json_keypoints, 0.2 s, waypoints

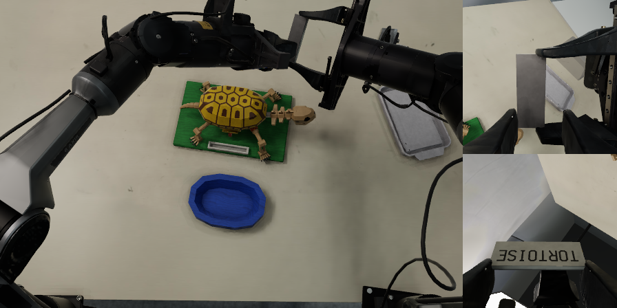R 392 -104 269, 50 80 -32, -78 26 -57, 69. L 379 -69 277, 33 -77 -55, -60 -62 51, 35. Camera 7 -7 865, 33 1 -94, 0 -100 -1
{"right": {"points": [331.7, -199.8, 307.4, 426.8, -115.2, 294.0, 357.3, -91.8, 243.7]}, "left": {"points": [340.1, 23.3, 342.1, 362.7, -86.3, 290.7, 395.6, -52.4, 262.5]}}

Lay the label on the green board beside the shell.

{"right": {"points": [331.0, -199.9, 308.9, 422.1, -113.9, 292.9, 360.7, -93.2, 248.2]}, "left": {"points": [334.9, 42.4, 352.2, 356.1, -66.7, 299.1, 388.8, -32.7, 270.9]}}
